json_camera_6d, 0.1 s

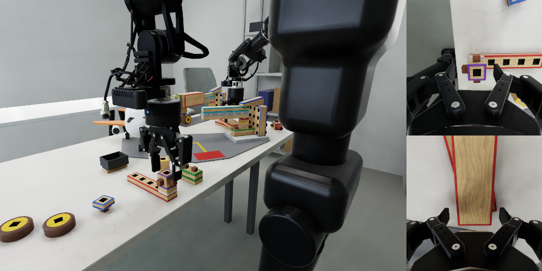R 150 -67 1086, 0 95 30, 95 -9 28, 87. L -82 83 506, 0 96 29, -76 -19 62, 67. Camera 296, 0 -96 -29
{"right": {"position": [0.150, -0.067, 1.086], "rotation": [-0.298, -0.289, 0.910, 0.955, -0.089, 0.284], "gripper": 0.087}, "left": {"position": [-0.082, 0.083, 0.506], "rotation": [-0.645, 0.226, -0.730, -0.764, -0.187, 0.617], "gripper": 0.067}}

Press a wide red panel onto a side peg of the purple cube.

{"right": {"position": [0.150, -0.060, 1.088], "rotation": [-0.298, -0.288, 0.910, 0.954, -0.090, 0.285], "gripper": 0.088}, "left": {"position": [-0.081, 0.090, 0.509], "rotation": [-0.647, 0.229, -0.728, -0.763, -0.188, 0.619], "gripper": 0.069}}
